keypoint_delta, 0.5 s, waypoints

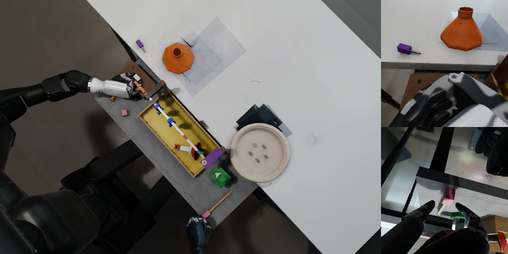R 52 1127 -238, 47 78 41, -80 18 58, 33, tips -12 83 179, -16 135 188, -23 87 125, -40 84 125, -57 84 116. L -201 1087 295, 62 50 60, 70 -1 -71, 25, tips 21 96 169, 22 147 174, 26 104 118, 46 107 114, 62 108 107. Camera 1102, 0 100 10, 100 0 0

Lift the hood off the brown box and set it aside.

R500500500504499497496501504t500500500i500499500 L500479501482500519517500484
